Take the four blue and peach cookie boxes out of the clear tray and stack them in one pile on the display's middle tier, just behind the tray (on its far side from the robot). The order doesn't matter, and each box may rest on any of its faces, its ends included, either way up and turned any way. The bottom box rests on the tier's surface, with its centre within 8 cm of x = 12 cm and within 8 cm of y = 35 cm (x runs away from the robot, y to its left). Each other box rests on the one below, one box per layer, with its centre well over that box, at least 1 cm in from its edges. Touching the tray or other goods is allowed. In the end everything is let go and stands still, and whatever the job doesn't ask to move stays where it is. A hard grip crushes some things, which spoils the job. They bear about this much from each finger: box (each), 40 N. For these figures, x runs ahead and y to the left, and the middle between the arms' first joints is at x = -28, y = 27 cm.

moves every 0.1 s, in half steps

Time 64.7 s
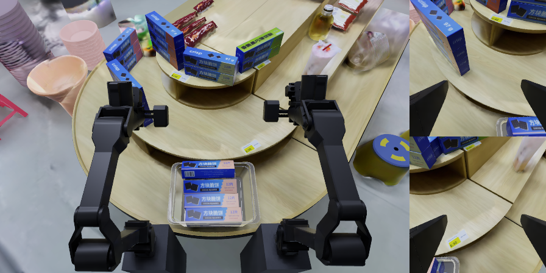C557 R564651371503566575600499496086 L449653369503566575600500496086

R486520493487498501460 L509518494487500498460
R473540487475498505460 L517536485476502496460
R450570474456496509460 L531566472457502493460
R437590465443494510460 L539586466443502488460
R425602457433492511472 L547598462434502487472
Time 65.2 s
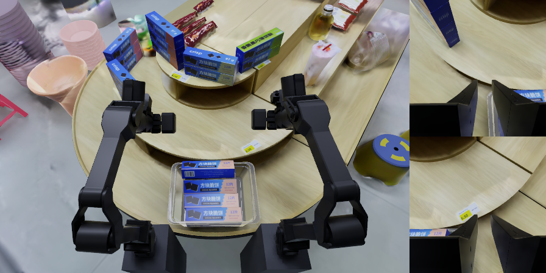C557 R553666365498587549600503499007 L455667363507587549600494496008

R423604456432492512486 L548598460433502489484
R424608459432494512500 L548602460433502489500
R426610460435494512500 L545602461436502488500
R434608466445494511500 L543604468446502491500
R442608471456496509500 L539604473457500493500
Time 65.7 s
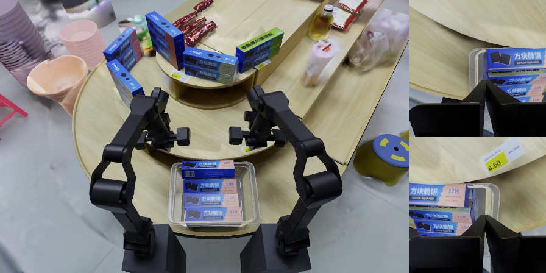C557 R536692355488599497599512500000 L466692353516599498599484501000

R457594481472498506500 L531592482473500494500
R470582487483498503500 L524578489483500496500
R482560495492498502500 L514558497492500497500
R489544498 L508542498
R493520500 L504520501
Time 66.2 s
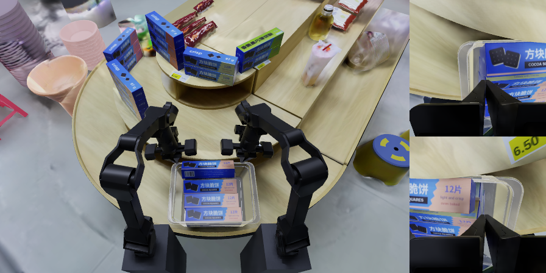C557 R530708352486598486599514500000 L471708351518598488598482503000

R498508499 L503506502
hold
hold
hold
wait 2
R493508500 L498512499
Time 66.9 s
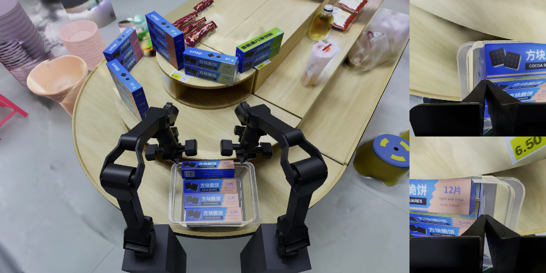C557 R530709352486598485599514500000 L471709351518598488598482503000

R486514503499502502500 L498526499
R484516502 L498530499
R487514501 L498524499500502500500
R493520500 L499522502
R499524502 L500524500
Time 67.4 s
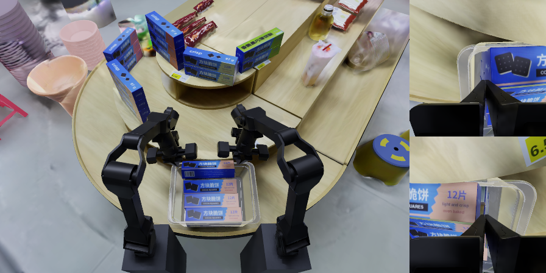C557 R528713352486598485599514499000 L470715350518598487598482503000

R500526500 L500526500
R500526500 L498526499
R497530501 L501530498
R494534501 L506534502
R484522499 L514522497
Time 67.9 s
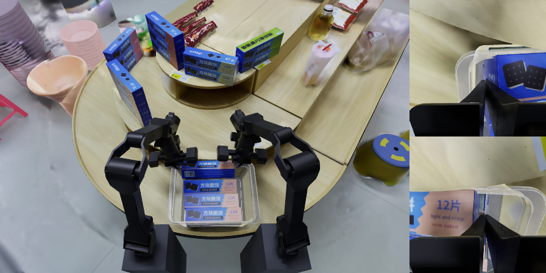C557 R527720352486598485599514499000 L471722350518598488598482502000

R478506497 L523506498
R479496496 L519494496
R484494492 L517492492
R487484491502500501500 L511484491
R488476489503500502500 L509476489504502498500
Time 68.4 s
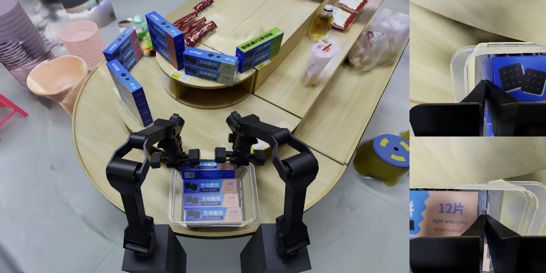C557 R526719351489598486599511498000 L472721349515598488599486503000

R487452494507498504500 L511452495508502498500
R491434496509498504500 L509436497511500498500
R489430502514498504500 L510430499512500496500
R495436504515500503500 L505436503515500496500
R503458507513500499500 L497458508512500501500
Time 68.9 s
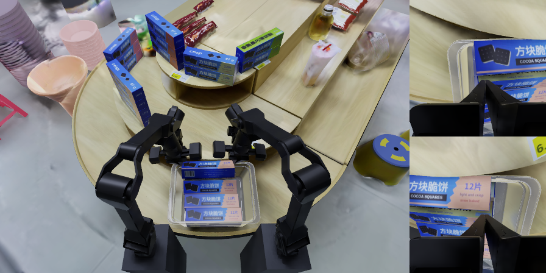C557 R523705351486599495599514500000 L475707349518598497598482500000

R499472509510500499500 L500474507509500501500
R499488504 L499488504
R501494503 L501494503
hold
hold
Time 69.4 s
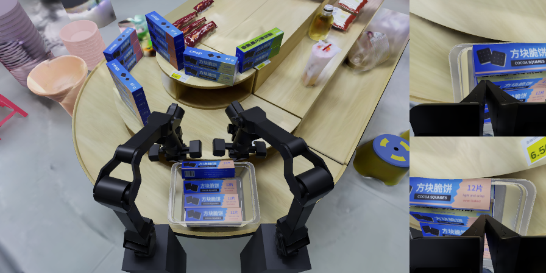C557 R523703351486599498599514501000 L475704350517599500599483500000

hold
R509522504490500501500 L487520501488500499500
R520542506478500500500 L477538506479500498500
R523550506478500500500 L477546506479500498500
R517544504483500501500 L482544505484500499500
R506544502493500500500 L493542503493500500500
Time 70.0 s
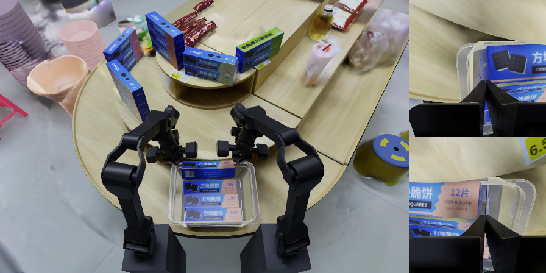C557 R527712352486598485599514498000 L471713350518597487598482503000

R502546501 L499544502
R496546499 L504546498
R493544500 L506544499
R486526500 L514524500
R479508498 L522506500
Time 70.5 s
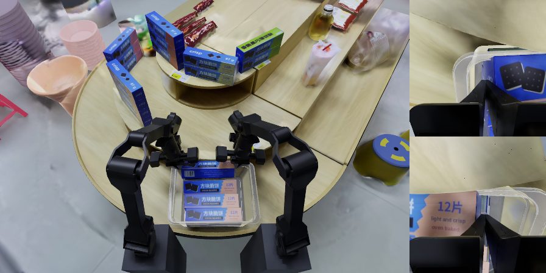C557 R526721352487598485599513498000 L472722351517598487599483503000

R478498497 L522496500
R479496496 L519494496
R484494492 L516494494
R486490488 L513492492
R487490487 L512490489
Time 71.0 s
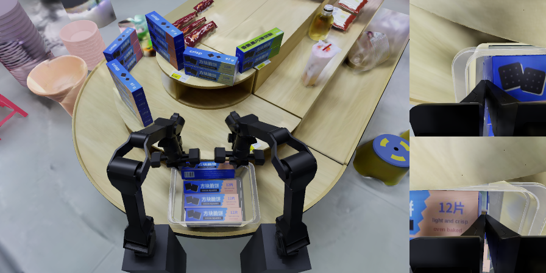C557 R526720351490598485600510498000 L472721349513598486599487503000

R487492487 L513490487
R487488491 L513488492
R488484497 L514484497
R487486498 L514488500
R486492500 L513492502
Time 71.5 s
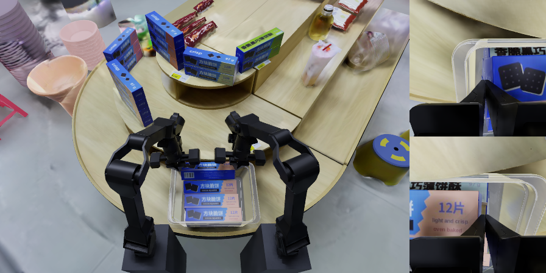C557 R526718349490598484600509498000 L472719348513598486599487503000

R486496500 L512496501
R486496500 L513496499
R487496501 L512496501
R488496499 L512498501
R488496499 L513496502
R486496500 L513496502
R487472501508498506500 L512470503511502495500
R488448499518498505500 L511446502519502496500
R486420522537500506500 L505418525537502496500
R482408541550500504500 L498402547548502496500
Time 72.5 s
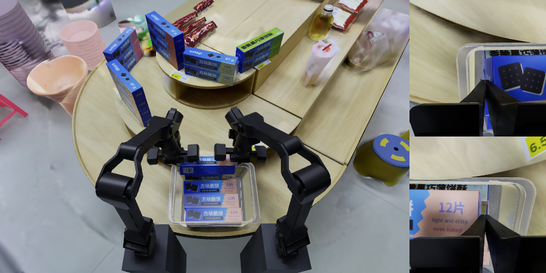C557 R525707352490599502599510500000 L471708351514599503599486501000

R473442576544498506500 L492438581545502497500
R468486599536496504500 L490484602536504497500
R471508591524498504500 L491508593526504498500
R473508573519498503500 L496508574521504497500
R477516545512498503500 L501518546512502496500
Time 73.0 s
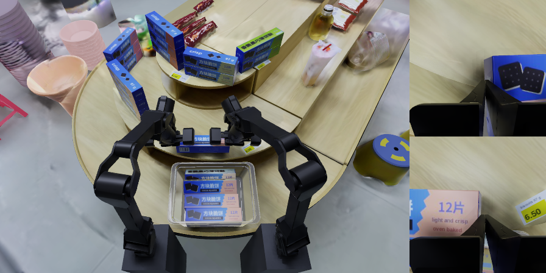C557 R521705372489596526599511502000 L467706371514595528599487496000

R482526527508496503500 L506528528507502497500
R486524510 L509524511
R490518501 L511516502
R488506497 L510504499
R488502497 L510500499
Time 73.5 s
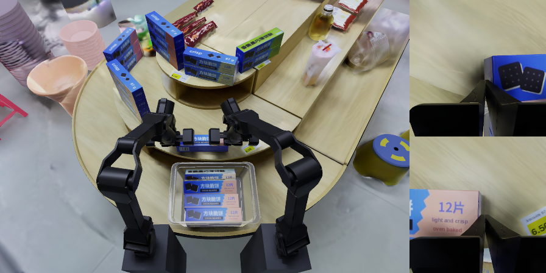C557 R520710375489595529599511503000 L467710374514595530599487496000

R488498497 L512498501
R488500497 L510498499
R489498498 L509496501
R488500497 L512498501
R488500497 L510498499
R489500498 L510498499
R488498497 L512496501
R488500497 L510498499
R507502497 L493500500
R524502497 L474500499
R522500481 L478498483
R518496469 L482496469
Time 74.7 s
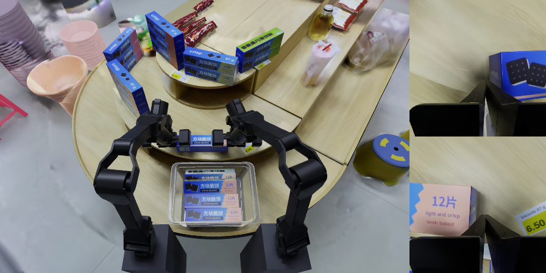C557 R523710372485595528599514505000 L464710372517594529598484494000

R512490431 L489490430
R513484401 L492482401
R519510381 L509508381503500499500
R526536378502500501500 L529534377
R527548398 L538546396
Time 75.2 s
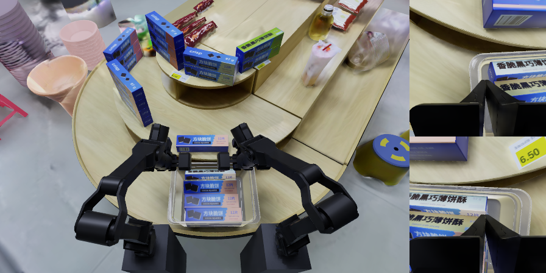C557 R528711347485595529599514506000 L467712346518594531598483494000

R524544417 L536542418
R518532445503500499500 L525530445503498499500
R513524458 L518524459
R506512480 L508510481
R502504494 L502502494
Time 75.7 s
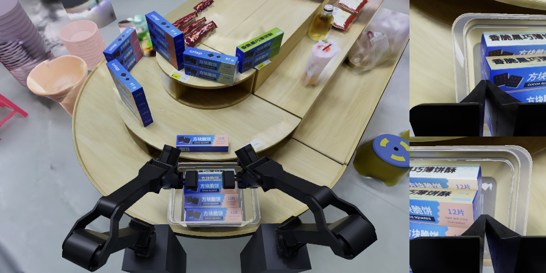C557 R531717336485594530599513506000 L471718335517593532598483495000

hold
hold
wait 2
R494514501509500501500 L503518502509502501500
R488530504517500499500 L505536503519502501500
R491542503514500500500 L504548501514502500500
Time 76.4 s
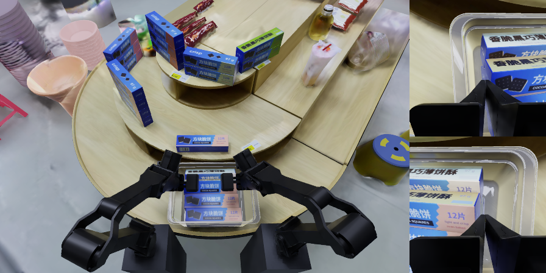C557 R530721337485592537599513507000 L472722335518591539598484492000

R493546503 L503550499
R497546501 L504546501
R496542499 L504542501
R489524498 L512522501
R481506497 L518506498
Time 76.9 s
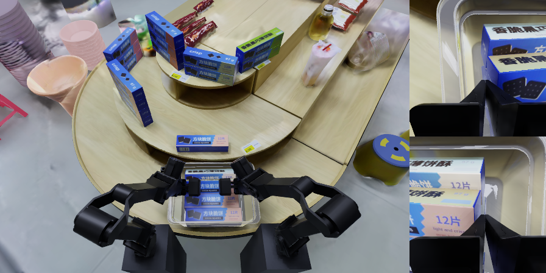C557 R528729337486591539599513507000 L473731336517590540598485492000

R482496498 L516496498
R487492501 L512494501
R492484502497500501500 L509484501
R492476504 L506476502498502499500
R492452509493500503500 L506454506491502499500
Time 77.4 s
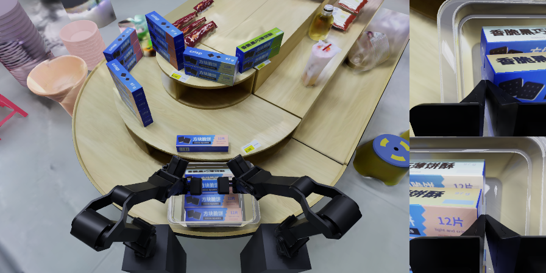C557 R528726337489592537599510505000 L474727336515591539599487494000

R494434508488498504500 L504436508487500498500
R492428512483498503500 L505430511482500498500
R492434512482498502500 L507436512481502497500
R492452512484498502500 L506454513485502497500
R492470512489498502500 L507472512489502498500
